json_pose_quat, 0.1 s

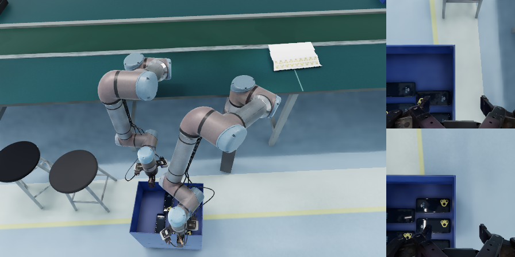R -681 -185 -252, -1 -1 -100, -97 -26 1, 85. L -444 66 -250, 0 -2 -100, 97 25 -1, 87. Camera -937 -357 1144, 54 19 -82, 30 -95 -2
{"right": {"position": [-0.681, -0.185, -0.252], "rotation": [0.007, 0.793, -0.609, 0.002], "gripper": 0.085}, "left": {"position": [-0.444, 0.066, -0.250], "rotation": [0.005, 0.612, 0.791, -0.009], "gripper": 0.087}}

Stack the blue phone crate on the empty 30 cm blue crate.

{"right": {"position": [-0.679, -0.185, -0.205], "rotation": [0.006, 0.793, -0.609, 0.003], "gripper": 0.087}, "left": {"position": [-0.443, 0.066, -0.202], "rotation": [0.006, 0.612, 0.791, -0.009]}}
